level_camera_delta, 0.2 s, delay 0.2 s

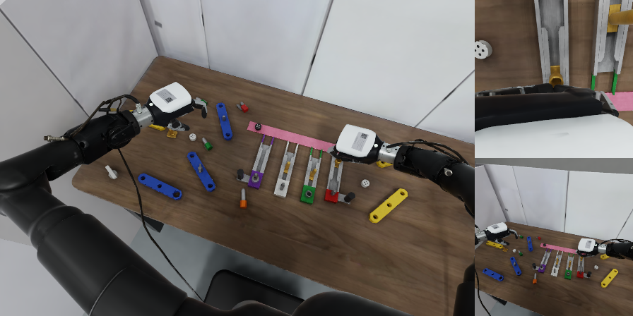R 324 777 386, 0 100 1, -94 0 35, 0, tips -41 149 161, -40 162 160, -39 122 101, -55 121 97, -76 122 92. L -122 673 449, 36 93 2, 80 -32 51, 47, tips 31 124 178, 29 187 176, 27 120 107, 46 120 106, 67 124 106. Camera 807, 0 90 44, 100 0 0

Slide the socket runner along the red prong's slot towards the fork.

R502502511499500500500t500500500i500500500 L498500501500500500498t500500500i500501500
